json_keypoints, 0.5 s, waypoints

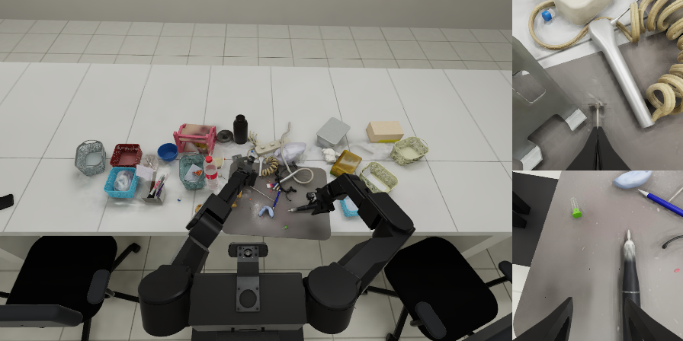R 440 -286 83, -9 50 -86, 99 17 0, 45. L 670 -17 13, 63 -31 -71, -44 -90 0, 1. Camera -140 4 1212, 57 -3 -82, -2 -100 3
{"right": {"points": [450.1, -345.8, 186.8, 407.9, -291.7, 83.1, 471.8, -280.7, 83.2]}, "left": {"points": [594.1, 19.9, 98.7, 665.3, -26.2, 13.1, 674.3, -7.6, 13.1]}}

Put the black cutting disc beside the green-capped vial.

{"right": {"points": [450.1, -345.8, 186.8, 407.5, -291.8, 83.1, 472.3, -280.6, 83.2]}, "left": {"points": [581.1, 23.4, 129.5, 652.3, -22.9, 44.1, 661.1, -4.9, 44.0]}}
